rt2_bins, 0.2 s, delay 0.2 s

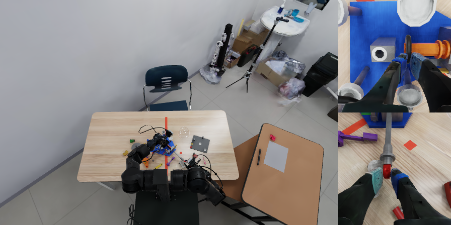R 209 -142 42, 62 60 -50, 70 -72 1, 9. L 347 4 61, 19 -19 -96, -71 -70 0, 6. Camera -172 -30 1359, 53 0 -85, -1 -100 -1

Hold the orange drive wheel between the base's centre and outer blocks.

0 129 128 128 128 128 128 255 128 127 128 128 128 126 255
